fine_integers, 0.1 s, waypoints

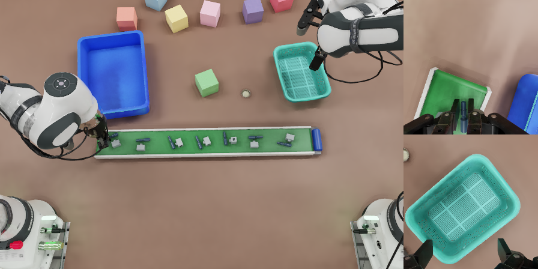R 491 -349 139, 0 0 -100, 87 -49 0, 86. L 267 325 40, 0 0 -100, 93 38 0, 13. Camera -86 0 1038, 34 2 -94, 0 -100 -2
49057,-34884,13898,27092,15853,64,8600,26746,32500,4047,-17515,-26048,6,1332

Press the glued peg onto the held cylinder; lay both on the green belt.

49135,-34876,13892,27166,15862,99,8595,26550,32448,5569,-17661,-25916,16,1360
